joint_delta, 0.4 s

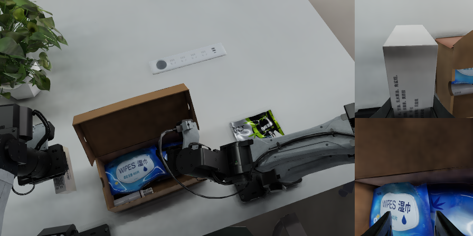R joints 75 63 26 -4 28 68, 153 -20 116, 62 52 -58, 12 -80 -58, 41. L joints -10 63 61 -80 5 -9, 177 246 174, 13 -11 -99, -3 -99 10, 26. Camera -75 21 827, 40 -13 -91, -32 -95 0

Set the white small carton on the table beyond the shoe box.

R500500500500500500499 L527543412591491524492
